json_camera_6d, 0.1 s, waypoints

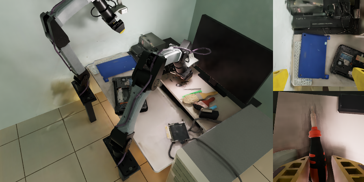R 277 -86 1035, 42 40 82, 57 58 -58, 32. L -105 -346 984, 42 41 81, 54 61 -59, 94. Camera 787, -1 -68 -73
{"right": {"position": [0.277, -0.086, 1.035], "rotation": [0.707, -0.707, -0.016, 0.571, 0.583, -0.578], "gripper": 0.032}, "left": {"position": [-0.105, -0.346, 0.984], "rotation": [0.734, -0.679, -0.032, 0.536, 0.608, -0.586], "gripper": 0.094}}

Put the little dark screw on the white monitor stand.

{"right": {"position": [0.239, -0.098, 0.994], "rotation": [0.697, -0.716, -0.033, 0.578, 0.589, -0.565], "gripper": 0.031}, "left": {"position": [-0.105, -0.346, 0.984], "rotation": [0.734, -0.679, -0.032, 0.536, 0.607, -0.586], "gripper": 0.094}}
